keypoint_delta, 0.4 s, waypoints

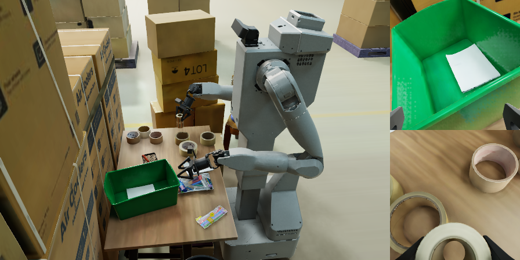R -100 1021 1628, -48 71 -52, -72 2 69, 47. L -74 993 1090, -93 35 -9, 2 29 96, 89. Camera 1161, 0 56 83, 100 0 0

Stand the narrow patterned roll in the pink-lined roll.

R395499480492501506501498499 L500500500500500500500500500
